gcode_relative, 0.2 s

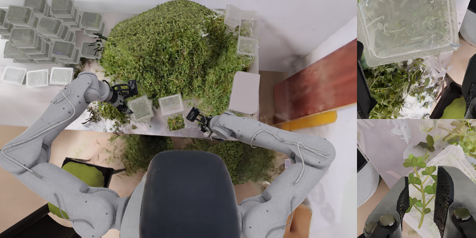R 363 -103 104, 16 30 -94, 87 -49 0, 21. L 415 273 203, -2 -44 -90, -94 -30 17, 74. Camera 181 9 1135, 19 2 -98, 7 -100 -1

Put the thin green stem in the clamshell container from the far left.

T1 G91 G1 X4.8 Y28.7 Z-0.6 A-0.2 B0.0 C1.3 S16.7
T2 G91 G1 X0.0 Y0.0 Z0.0 A0.0 B0.0 C0.0 S74.6
